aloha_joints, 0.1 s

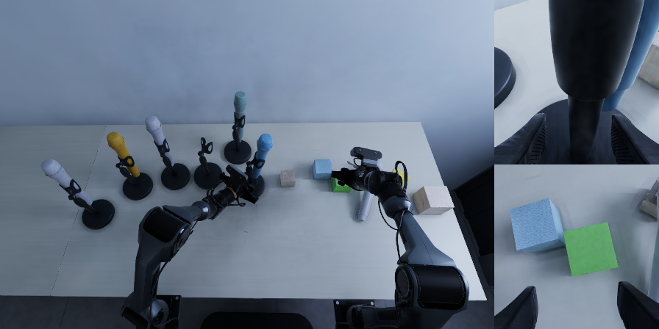R joints 0 95 -64 6 36 6, 403 -301 157, 48 5 -88, -18 -97 -15, 61. L joints -28 127 -59 18 -34 -11, 446 31 51, 69 -53 -49, -61 -79 -1, 48. Camera 4 1 967, 48 4 -87, 2 -100 -3
[-0.486, 2.209, -1.022, 0.317, -0.589, -0.189, 0.48, 0.006, 1.656, -1.121, 0.111, 0.635, 0.098, 0.61]

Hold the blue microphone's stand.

[-0.490, 2.236, -1.059, 0.329, -0.549, -0.205, 0.44, 0.090, 1.587, -1.023, 0.132, 0.495, 0.106, 0.62]
